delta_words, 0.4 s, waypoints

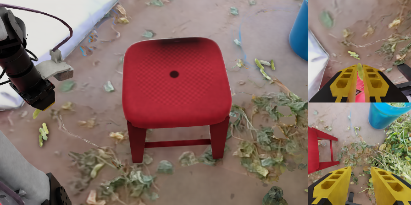R 344 365 315, 3 90 43, 100 -1 -4, 42. L -311 543 363, -1 100 -2, 74 -1 -67, 11. Camera 687, -5 84 54, 100 6 0

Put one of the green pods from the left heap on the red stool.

R left 16 down 124 away 122 tipnear 5 ccw 16 tipright 1 close 2 L right 127 up 109 away 32 tipaway 5 cw 26 tipright 5 close 3
